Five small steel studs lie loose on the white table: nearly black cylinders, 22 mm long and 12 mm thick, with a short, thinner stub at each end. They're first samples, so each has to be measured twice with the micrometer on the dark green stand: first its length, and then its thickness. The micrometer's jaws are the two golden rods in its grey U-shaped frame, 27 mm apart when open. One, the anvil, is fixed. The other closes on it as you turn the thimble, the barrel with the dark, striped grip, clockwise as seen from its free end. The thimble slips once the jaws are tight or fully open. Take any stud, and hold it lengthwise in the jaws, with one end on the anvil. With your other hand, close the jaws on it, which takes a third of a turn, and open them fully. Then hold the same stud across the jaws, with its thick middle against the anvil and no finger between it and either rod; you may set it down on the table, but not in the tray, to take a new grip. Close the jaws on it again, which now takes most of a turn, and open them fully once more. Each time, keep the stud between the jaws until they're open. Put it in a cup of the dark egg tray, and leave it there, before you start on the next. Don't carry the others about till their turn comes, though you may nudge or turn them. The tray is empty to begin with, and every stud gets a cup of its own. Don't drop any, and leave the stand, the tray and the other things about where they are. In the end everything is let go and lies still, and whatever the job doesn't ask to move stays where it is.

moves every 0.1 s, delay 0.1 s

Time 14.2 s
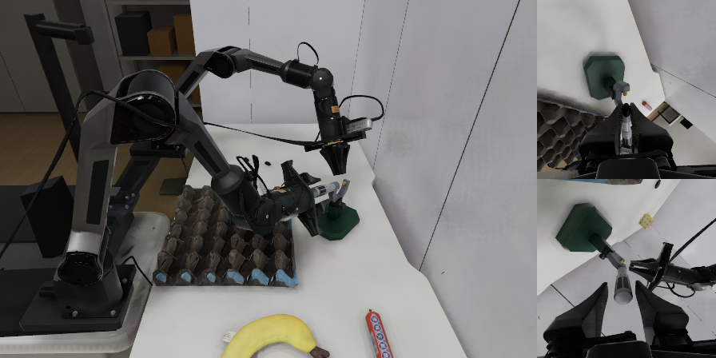C534 R531613407564530571463432563036 L546616428519582447574452453011

R498500501500500500488 L502511491
R499501500499500501494 L504515491
R499501500499500501494 L505516492
R499501500499500501494 L505516493
R499501500500500500504 L505512495
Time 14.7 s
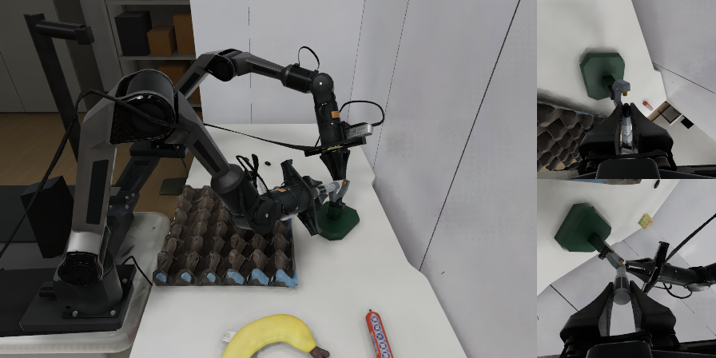C534 R530613407564530571463431563024 L545619425518582446574453452011

L505510496
L505508499
L505507501
R499501500516507518500 L505507502
R499501500532514536500 L506508503
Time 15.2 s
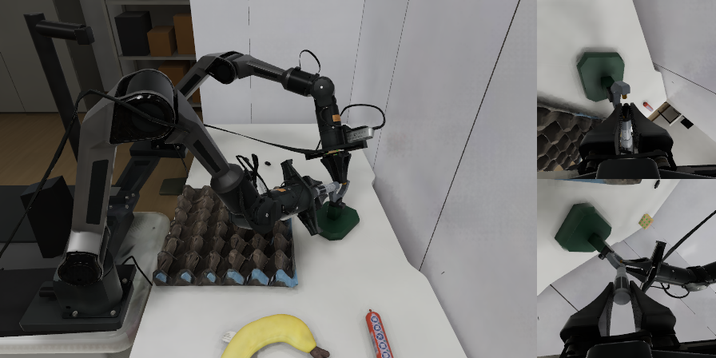C534 R530613407564530571465430562024 L546620424518582446574452453011

R499501500544519550500 L506508503
R499501500549521555500 L505508503
R499500500550522556500 L504507503
R499500501550522556500 L503507502
R499499501550522555500 L503507502
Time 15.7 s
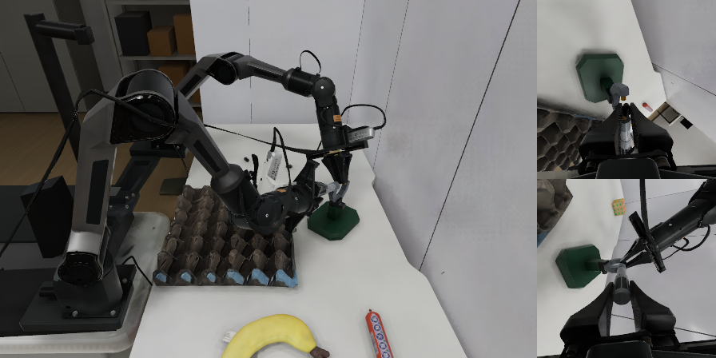C534 R531613407564531570534407510024 L547621424519582446574452453011

R499499501551522555500 L503507502
R499499501551522555500 L502507501
R500498501551522555500 L501505501
R500498500551522555500 L501503501
R500498500551523555500 L501502501
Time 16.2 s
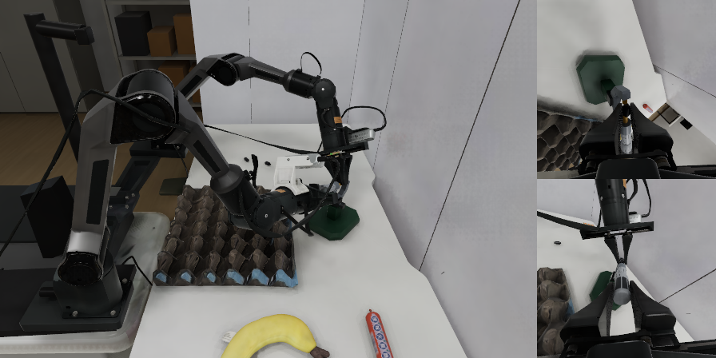C534 R530613407563532570577472443024 L547622424519582446574452453011

R500498500536516537500 L501502501
R501498500520508520500
R501498500507503506500 L501501501
R501498500503501501500
R501498500
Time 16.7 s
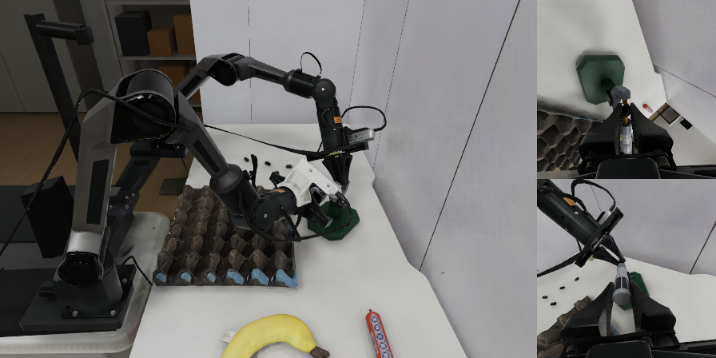C534 R530613407563532571566526429024 L547622424519582446574452453011

R501498499
R501498500
R501498500
R501498500
R501498500
R500498500
R500498501
R500498501
R500498501484492482500
R500498501468485464500
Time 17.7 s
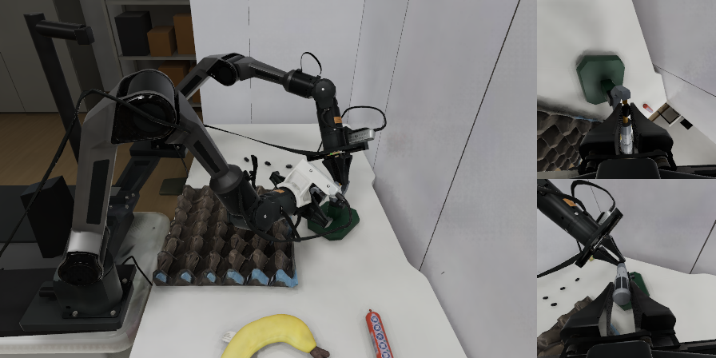C534 R530613407564531571566525429024 L547622424519582446574452453011

R500498501456480450500 L500501499
R500498501451477444500
R500498501449477443500 L498497499
R500498501449476443500 L497496499
R499499502449476443500 L497496499
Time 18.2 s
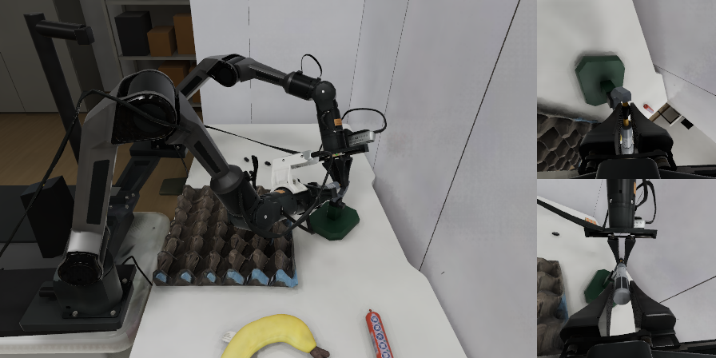C534 R530613407564531570571442461024 L547623424519582446574452452011

R499499501449476443500 L498496499
R499499502465483461500 L498495500
R499500502481491479500 L498495500
R498500502493496493500 L498495500
R498500501497498498500 L498495500
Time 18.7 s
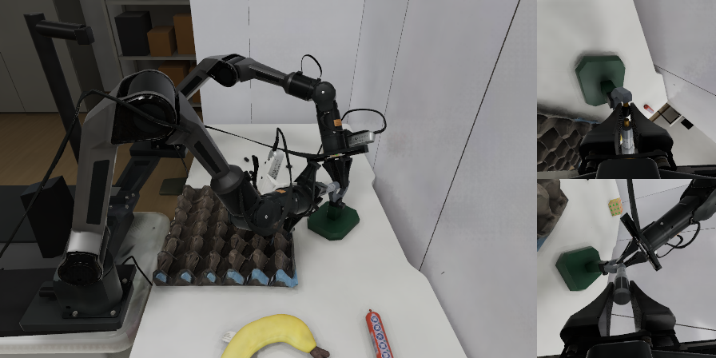C534 R531613407564530570530406513024 L547623424519582446574452452011

L498495500
L498495500
L499495499
L499496499
L499497499
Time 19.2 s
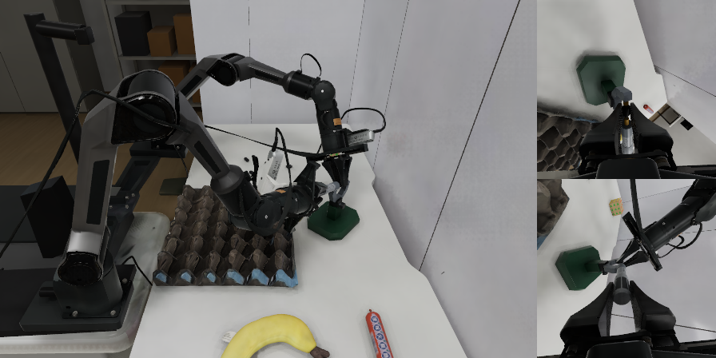C534 R531613407564530570529405514024 L547623424519582447574452453011

L499498499
L499499499
hold
hold
L499501500
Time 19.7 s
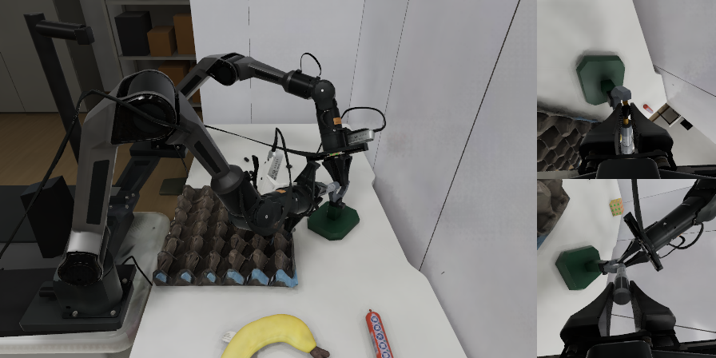C534 R531613407564530570529405515024 L547622424519582447574452453011

L500502500
R500500500514506516500 L501502501
R500500500528512531500 L502503502
R500500500539518544500 L501503502
R500500500544519549500 L502502502
R500500500545520550500 L501503501
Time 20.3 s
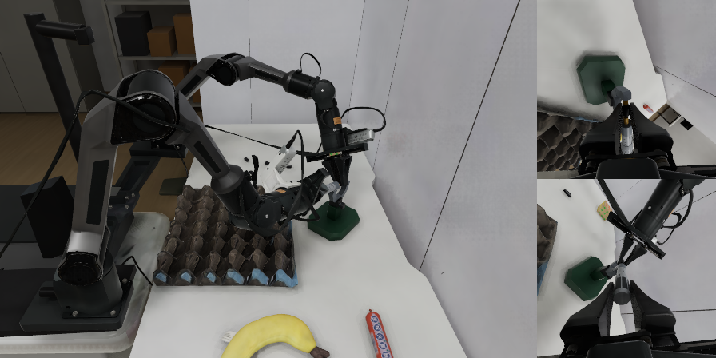C534 R531613407564531570557419484024 L547622424519582447574452453011

R500499500546521550500 L501502501
R500499500546521550500 L501503501
R500499500546521550500 L501503501
R500499500546521551500 L501502501
R501499500546521551500 L501502501
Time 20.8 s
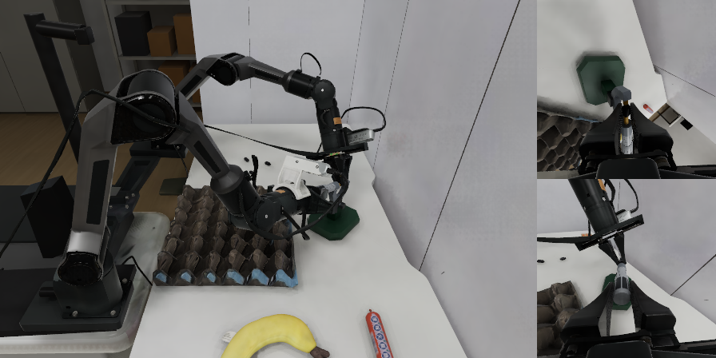C534 R530613407563532571576494435024 L547622424519582447574452453011

R501499500546521550500 L501502501
R501499499546521550500 L501503500
R501499499531515534500 L500502500
R502499499517509519500 L500502500
R502499499506504506500 L501502500
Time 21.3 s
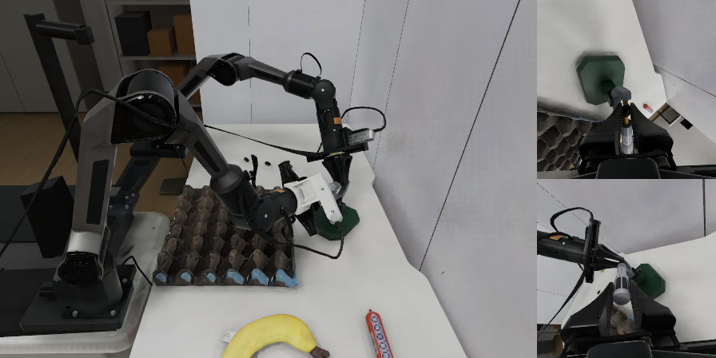C534 R530613407563531571537568437024 L547622424519582446574452453011

R502499499503503502500
R502499499502502501500
R502499499
R502499499
R502499499
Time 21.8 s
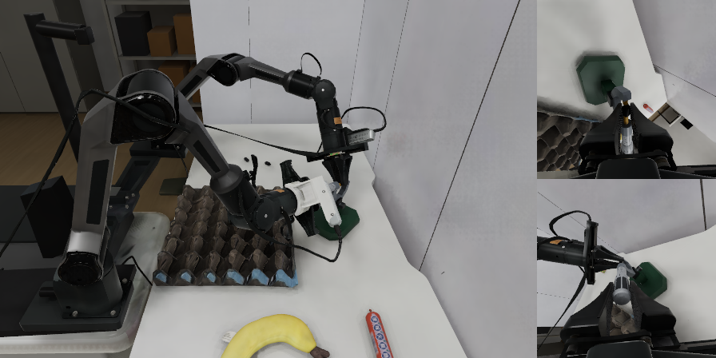C534 R530613407563531571534571439024 L547622424519582446574452453011

R502500499
hold
hold
hold
R501499499484493482500
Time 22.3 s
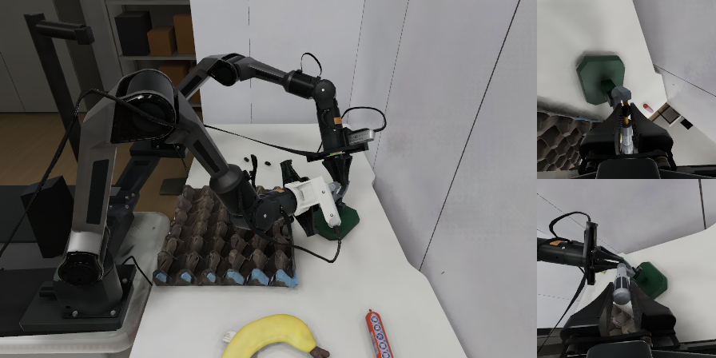C534 R530613407563531571533572439024 L547622424519582446574452453011

R501500499468486464500
R501499500456480450500
R500499501451478444500
R500499501450477443500 L500497501
R500499501450476443500 L500496501
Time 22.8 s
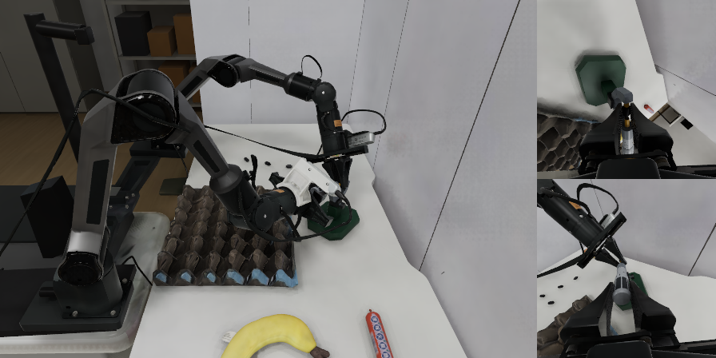C534 R530613407564532570571513430024 L547624424518582446574453453011

R500499501450476443500 L500496501
R499499502450476443500 L499496501
R499499502449476442500 L499497501
R499499502449476443500 L499497501
R498499503449476443500 L500497501
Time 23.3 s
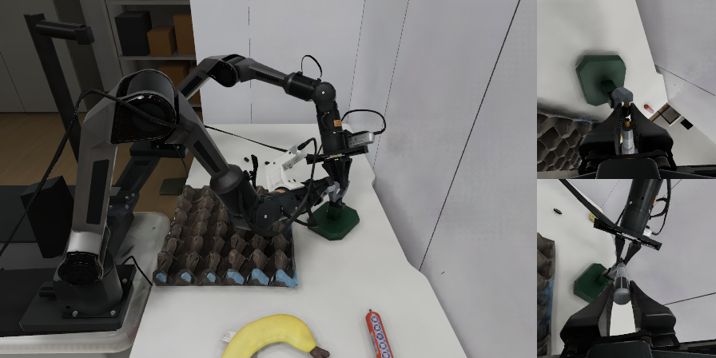C534 R530613407564531570559422480024 L547624424518582446574453453011

R498500502449476444500 L500497500
R498500502465483462500 L498496499
R498500502481490480500 L497495499
R498501502493495493500 L495488505
R498501502497497497500 L493482512500500501490
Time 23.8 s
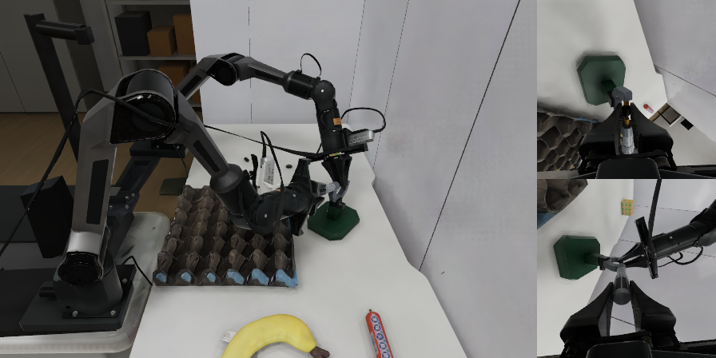C534 R531613407565531570509406533024 L547622425519582447574452453011

R498501502498497498500 L488492531509497506490
R498501502498497499500 L482504546517495511490
R498501502 L478523557523492515490
R498501502 L476536561524490516490
R499500502 L478542557523490515490
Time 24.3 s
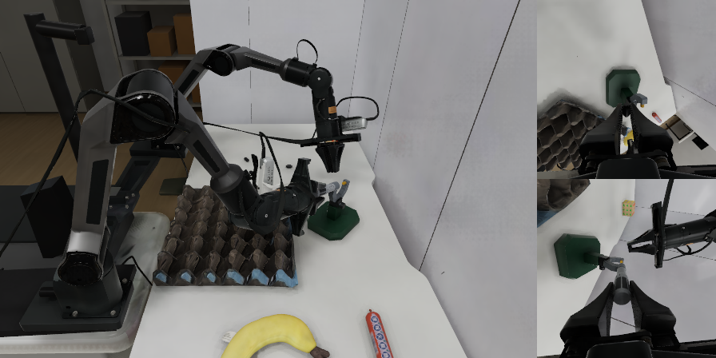C534 R531613407564531570507406535024 L543622440515592463580467450011

R499500501 L479543552522491513490
L481541543519492511490
L483541538517493510490
L485541530514494509490
L487540525512495508490
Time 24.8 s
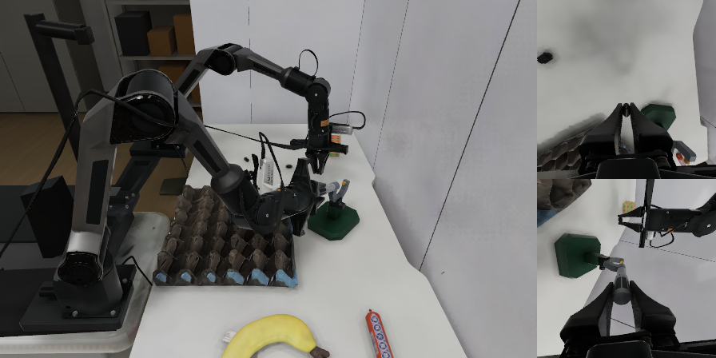C534 R531613407564531571506407535024 L537636460506599491588491454011

L490536516508496506490
L493532510504498504490
L495525504502499503490
L495520501
L495514500
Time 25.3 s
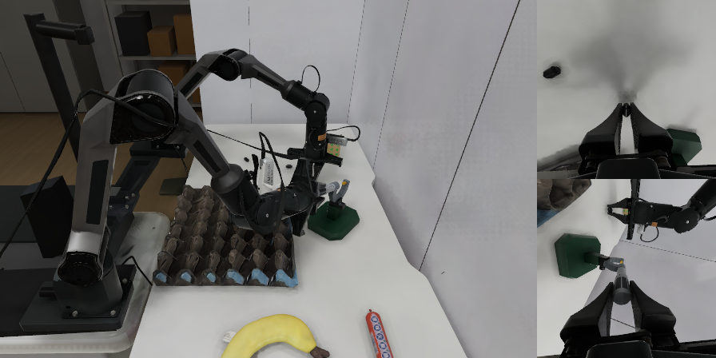C534 R531613407564531571506407535024 L535647466502600499590498456011

L495510500
L495508500
L495508500
L495508499
L495508500
L496506499
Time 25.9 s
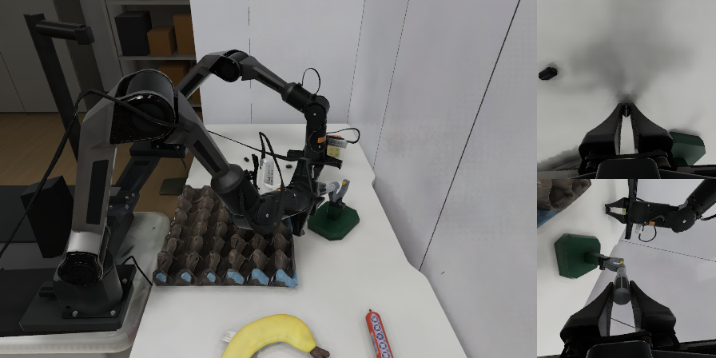C534 R531613407564531571506407535024 L535648466501600500590499456011

L497504499
L498501499
hold
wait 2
L500499499500502499524
L500499499500503499524
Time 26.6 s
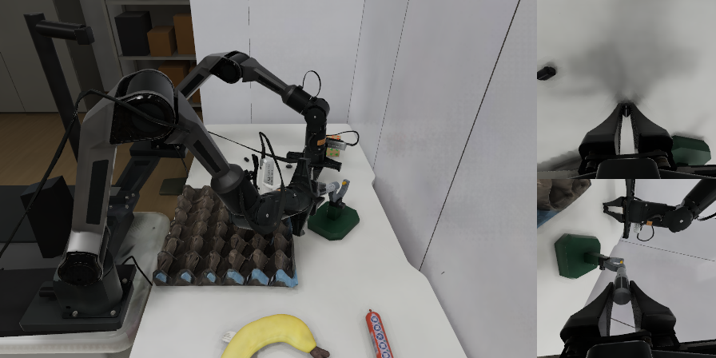C534 R531613407564531571507407535024 L535650466500600500590500457014

L500499499500521500518
L500499499500539500500
L500498499500558500500
L502498498499568499500
L502498499499574499500
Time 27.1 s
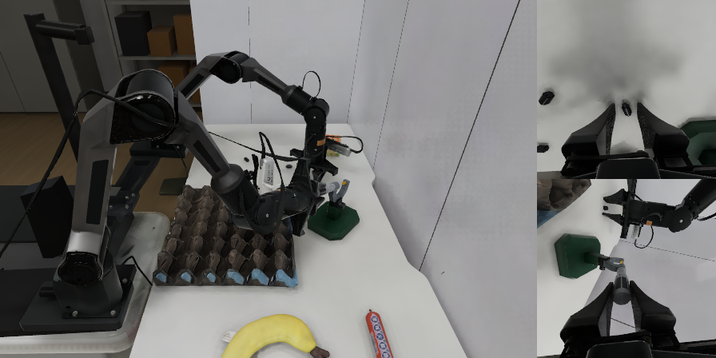C534 R531613407564531571507407535024 L534650466500600500564500423034

L502498499498575500500
L501498500498568500500
L501498501499561500500
L500500501499542501500
L500500501499528501500
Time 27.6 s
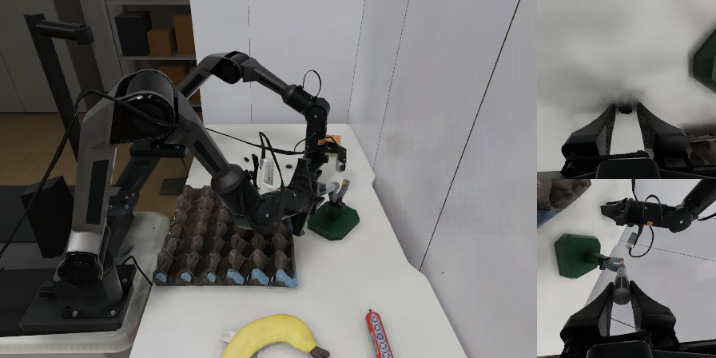C534 R531613407564531571507407535024 L535649465499600499473499404034

L500500501499513501500
L500499502499506501500
hold
hold
hold
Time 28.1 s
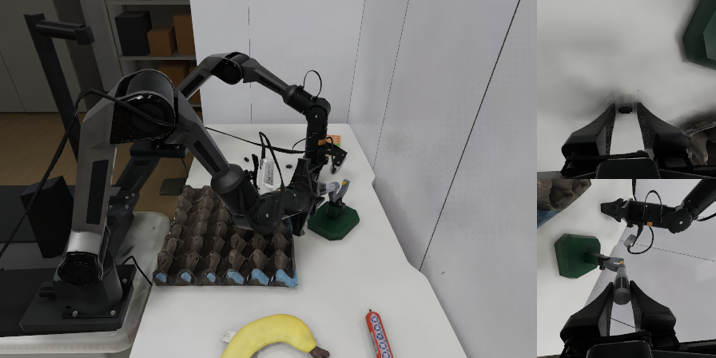C534 R531613407564531571507407535024 L535649465498600499457498410034

hold
hold
hold
hold
hold
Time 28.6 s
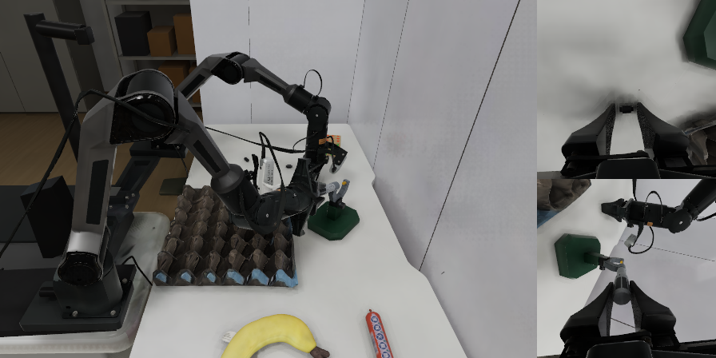C534 R531613407564531571507407535024 L535649465497600498457497410034

hold
L500500500500500500476
L500500500500500500476
L500500500500500500486
L501500500500500499490
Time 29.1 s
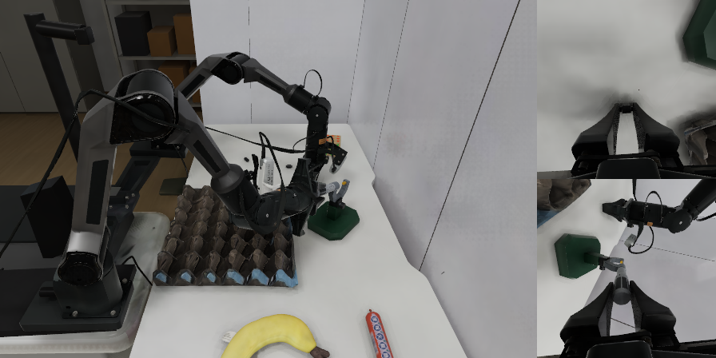C534 R531613407564531571507407535024 L535649465497600498457497410021

L501491499500499499490
L501482499499497499490
L503465492493484498490
L506449484488471496490
L510442474482459497490
L511442467479453498490
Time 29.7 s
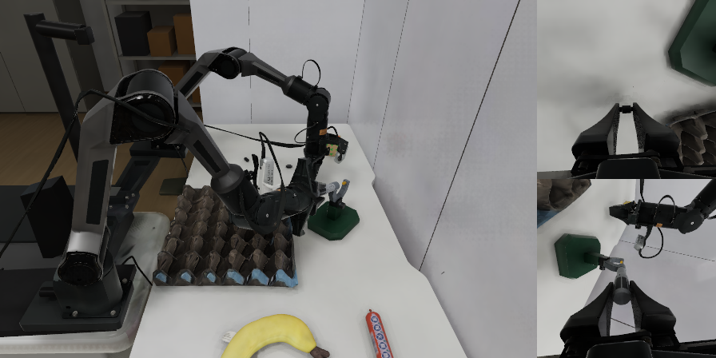C534 R531613407564531571507407535024 L535640462500600491474491404021

L512448460476451502490
L512452457475450504490
L513458453474451507490
L515461449473453509490
L516468449474458509490
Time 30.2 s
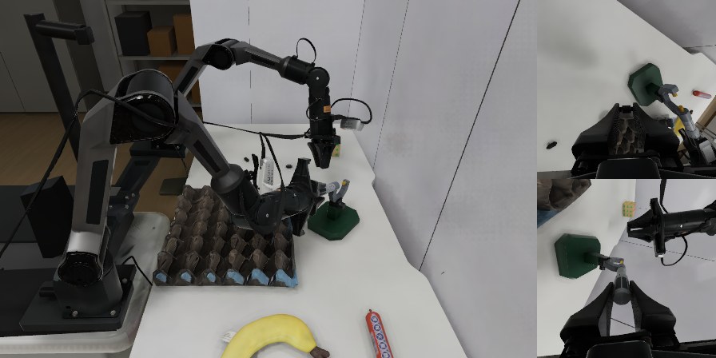C534 R531613407564531571507407535024 L539623447509593464540464416021

L515474451475463509490
L514487457482474507490
L513497462488483505490
L509504472494491503490
L506506480497495501490
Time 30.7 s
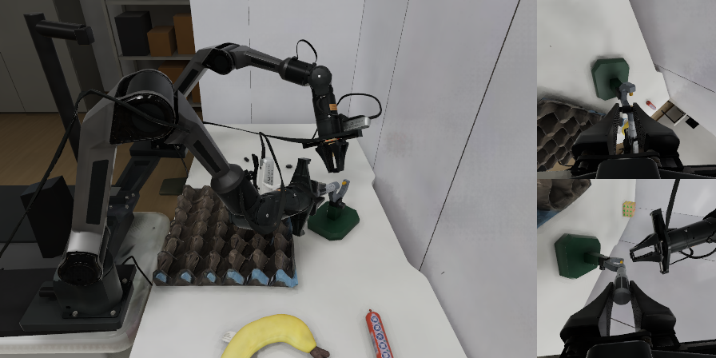C534 R531613407564531571507407535024 L544617430517583448573453450021

L505503488
L504499493
L503497496
L503496496
L503497496
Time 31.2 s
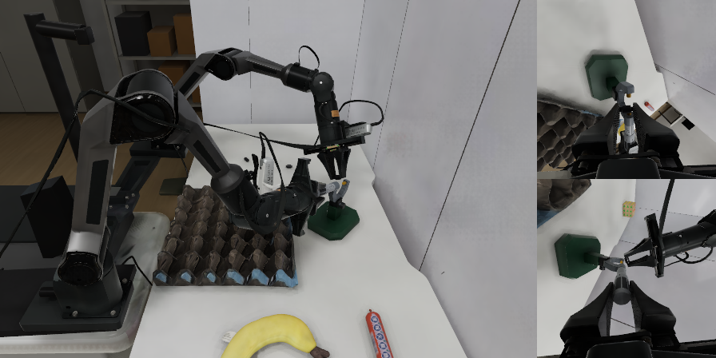C534 R531613407564531571507407535024 L545619427517583447575454452021

L503497496
L502497497
L501498498
hold
hold
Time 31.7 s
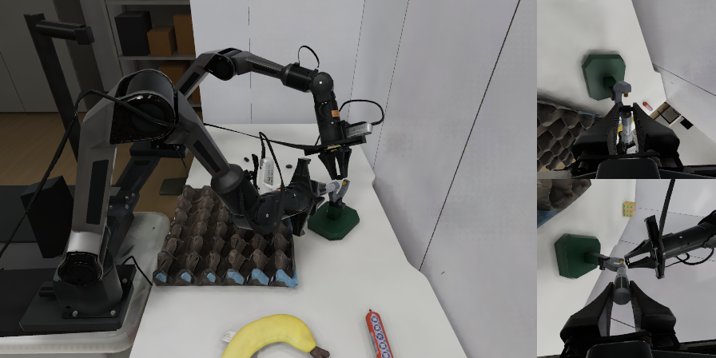C534 R531613407564531571507407535024 L546618426519582447574453453021

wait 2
L501504498
L502508495
L503511493
L502513493
L502510496
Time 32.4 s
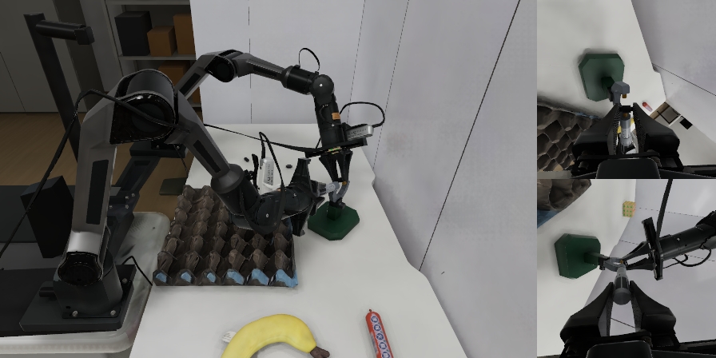C534 R531613407564531571507407535024 L546620425519582446574452453021

L501506498
L503504502
L505504504
R500500500516507517500 L506505506
R500500500532514535500 L506506507
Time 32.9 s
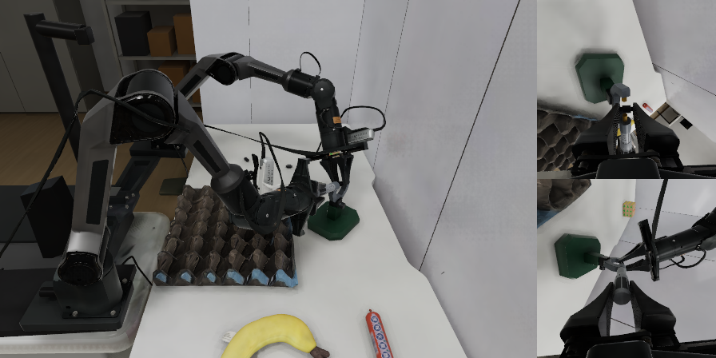C534 R531613407564531571508406534024 L547622424519582446574452453021

R500500500544520549500 L504505507
R500500500549522554500 L502504506
R500500500550523556500 L500504504
R500499500551523556500 L499504504
R500499500551523556500 L499503503
